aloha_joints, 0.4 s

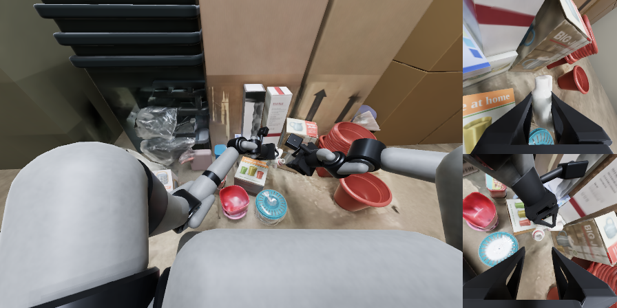R joints -32 84 -53 -138 37 30 1, 449 -176 306, 58 34 -74, 76 -56 34, 47. L joints -14 1 -31 -87 50 49 3, 554 -146 233, 37 -75 -54, -46 -66 60, 28. Torso joints 17. Base. Camera 66 59 736, 70 0 -72, 0 -100 1
[-0.244, 0.020, -0.535, -1.527, 0.869, 0.848, 0.047, 0.31, -0.561, 1.469, -0.926, -2.417, 0.640, 0.523, 0.012, 0.52, 0.017, 0.000, 0.000, 0.000]

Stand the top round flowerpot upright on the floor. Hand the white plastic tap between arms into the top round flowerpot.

[-0.243, 0.020, -0.534, -1.528, 0.868, 0.849, 0.045, 0.00, -0.545, 1.362, -0.906, -2.350, 0.602, 0.559, 0.012, 0.54, 0.017, 0.000, 0.000, 0.000]
